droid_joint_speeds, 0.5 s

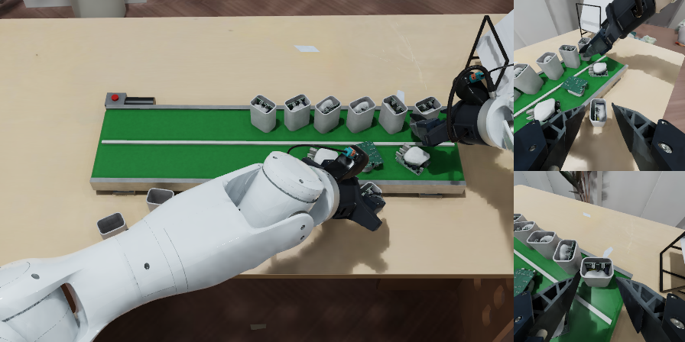R joints -34 -60 38 -35 33 23 35, 677 -253 67, 62 37 -70, 51 -86 0, 51. L joints 43 -75 -18 -78 -57 37 14, 514 -131 77, 51 -54 -67, -72 -69 0, 42. Camera 3 -3 869, 57 4 -82, 4 -100 -2

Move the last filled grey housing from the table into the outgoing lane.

[-0.03, 0.18, 0.07, -0.41, 0.07, 0.27, -0.08, 0.36, 0.00, 0.00, 0.00, 0.00, 0.00, 0.00, 0.00, 0.46]
